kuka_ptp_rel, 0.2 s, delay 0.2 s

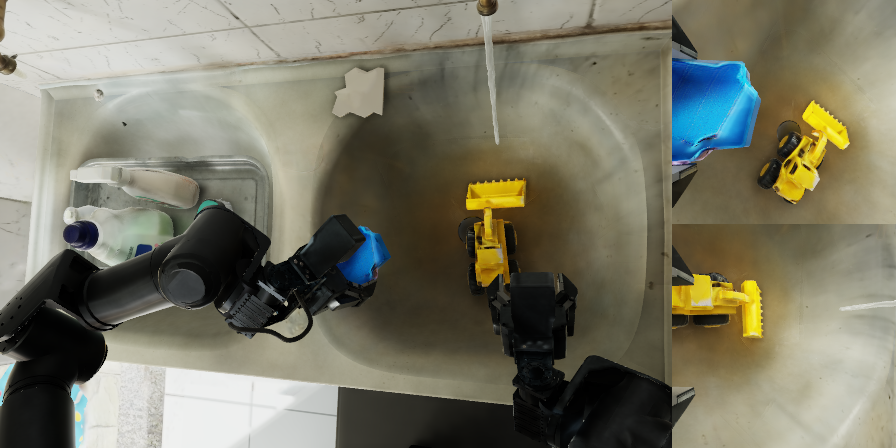R joints -22 -74 77 -137 -82 2 -61, 302 -216 237, 64 2 -77, 5 -100 1, 74. L joints -46 39 -65 -118 113 68 62, 318 41 275, 24 -27 -93, -75 -66 0, 76. Camera 307 -202 1077, 9 32 -94, 4 -95 -32

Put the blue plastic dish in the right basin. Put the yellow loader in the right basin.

R: PTP_REL {A1 0.19, A2 -6.23, A3 -0.47, A4 -2.66, A5 -0.28, A6 -2.85, A7 3.15}
R: GRIP(75.4)
L: PTP_REL {A1 -0.47, A2 -5.11, A3 -1.22, A4 5.52, A5 -3.93, A6 -0.03, A7 -2.25}
L: GRIP(35.0)
